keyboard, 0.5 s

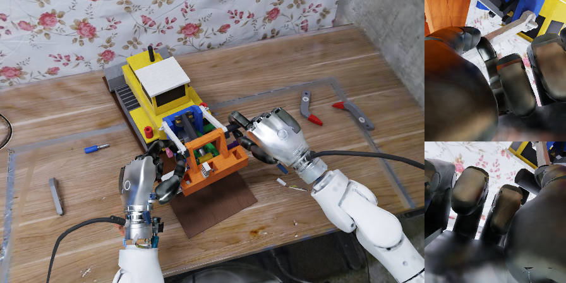R 47 642 475, -80 42 42, 23 87 -43, 13, tips 54 -142 239, 54 -166 239, 48 -134 149, 70 -130 139, 78 -143 115. L -72 663 428, 61 17 77, -69 -35 63, 0, tips -18 152 230, -21 158 230, -7 147 143, 14 148 139, 24 161 123. Camera 893, 0 83 56, 100 0 0

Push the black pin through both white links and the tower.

R> x13 L> a18 s16
